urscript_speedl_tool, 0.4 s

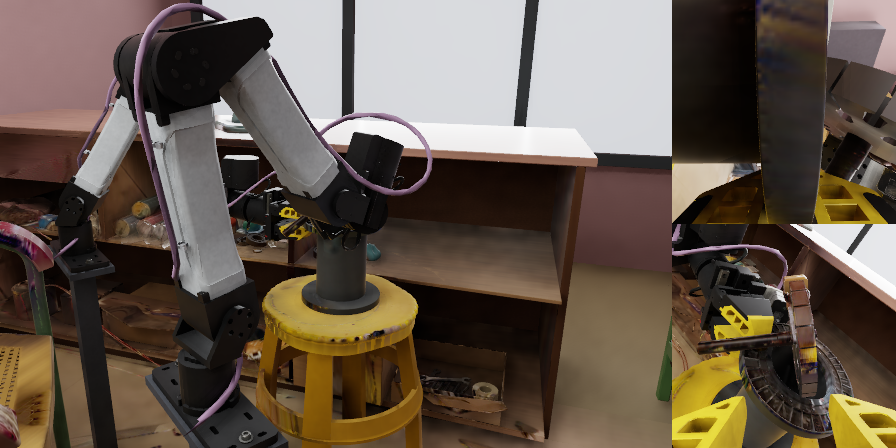R -3 232 864, -24 20 95, 82 -49 31, 45. L -48 294 969, 83 4 -56, 4 -100 -2, 13. Camera 453, 0 29 96, 100 0 0

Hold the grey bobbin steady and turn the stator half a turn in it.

speedl(in_tool([0.002, 0.001, -0.001, 0.00, 0.01, -0.01]), a=5) # right
rq_move(133) # right
speedl(in_tool([0.000, 0.001, -0.001, 0.00, 0.00, -0.01]), a=5) # left
rq_move(255) # left
